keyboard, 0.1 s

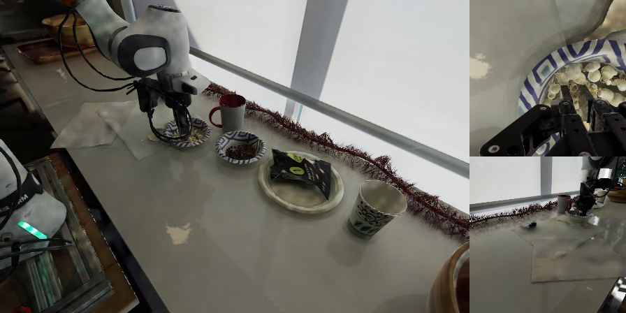R -151 447 590, 0 100 0, -36 0 93, 15. Camera 480, 2 67 74, 100 -2 0

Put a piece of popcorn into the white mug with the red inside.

> f1
